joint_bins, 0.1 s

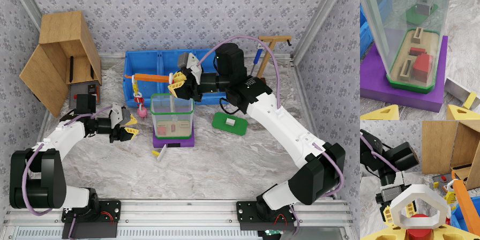R joints 31 85 82 -19 -47 -18, 296 18 357, 15 95 -27, 99 -15 1, 16. L joints -1 80 42 -27 63 62, 269 158 145, 20 -88 -42, -98 -22 1, 34. Camera -153 -5 943, 49 0 -87, 0 -100 0

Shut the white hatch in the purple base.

130 128 139 118 140 134 0 125 124 122 134 118 121 76
